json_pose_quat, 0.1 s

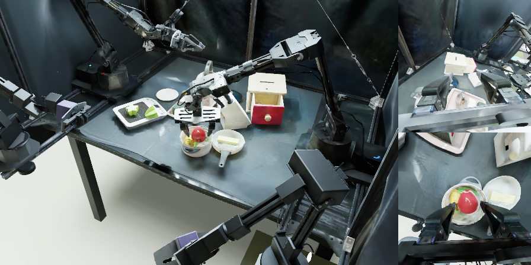R -166 -53 64, 25 9 -96, 45 -89 3, 59. L 117 90 241, 27 -95 -17, -91 -31 28, 59. Camera -948 -481 799, 68 37 -63, 48 -88 0
{"right": {"position": [-0.166, -0.053, 0.064], "rotation": [0.015, -0.963, -0.233, -0.134], "gripper": 0.059}, "left": {"position": [0.117, 0.090, 0.241], "rotation": [0.456, 0.671, -0.370, 0.453], "gripper": 0.059}}

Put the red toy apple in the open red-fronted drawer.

{"right": {"position": [-0.167, -0.052, 0.068], "rotation": [0.022, -0.963, -0.232, -0.132]}, "left": {"position": [0.117, 0.089, 0.241]}}
